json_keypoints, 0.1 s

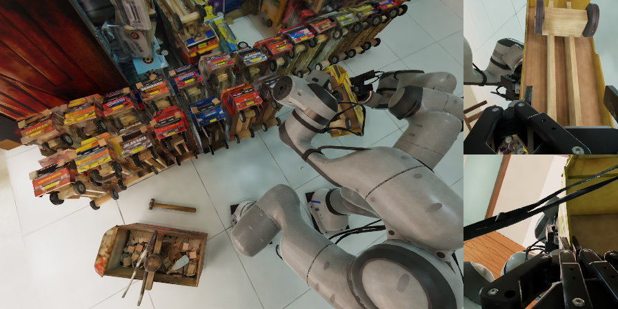R 461 -307 296, -14 81 57, 18 58 -79, 4. L 382 -148 321, 12 -80 -59, 15 60 -79, 76. Camera 47 344 931, 28 -11 -95, -16 -99 7
{"right": {"points": [478.1, -404.9, 228.0, 458.8, -314.4, 305.3, 463.2, -300.4, 286.3]}, "left": {"points": [367.7, -51.9, 391.3, 388.6, -119.5, 283.2, 374.7, -176.7, 358.6]}}

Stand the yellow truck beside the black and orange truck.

{"right": {"points": [478.1, -404.7, 227.9, 459.1, -313.0, 303.7, 462.7, -301.4, 287.8]}, "left": {"points": [372.5, -63.4, 380.0, 392.3, -131.2, 271.9, 377.4, -188.2, 347.2]}}
